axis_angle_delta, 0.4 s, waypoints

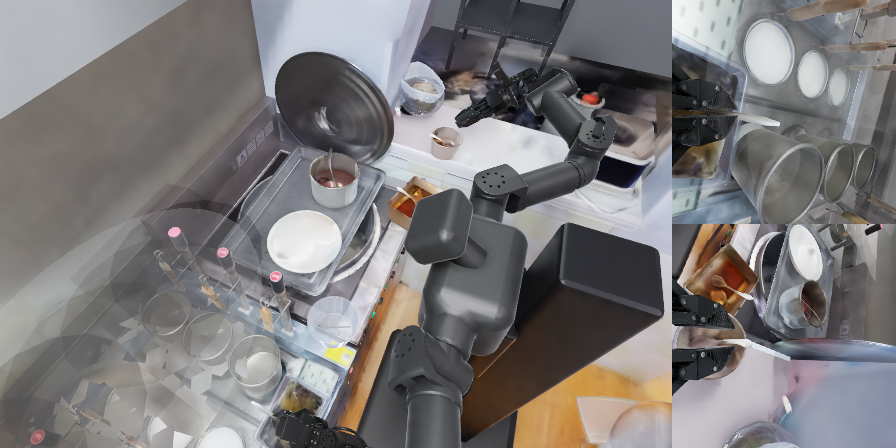R 160 -690 314, 72 29 -63, 34 -94 -5, 22. L 295 383 73, 76 -2 -64, 13 -97 19, 8. Camera 68 511 1187, 26 -55 -80, -90 -43 0

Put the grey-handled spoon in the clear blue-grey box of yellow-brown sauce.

right position: 0.0 -0.1 0.0; rotation: 0.30 -0.95 -0.01 0.2; gripper: 2.4
left position: 0.1 0.1 -1.8; rotation: 0.55 0.67 -0.49 0.1; gripper: 0.0
